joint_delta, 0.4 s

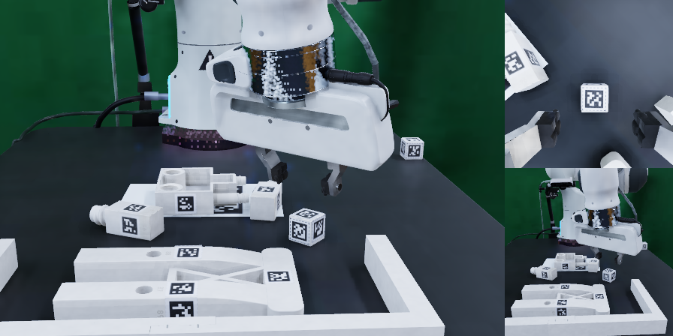R joints 8 23 1 -136 20 149 79, 455 88 78, -18 17 -97, 69 72 -1, 55. Camera 1068 -26 277, -95 9 -29, 9 100 0

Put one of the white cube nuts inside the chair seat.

R493558519510514550493501
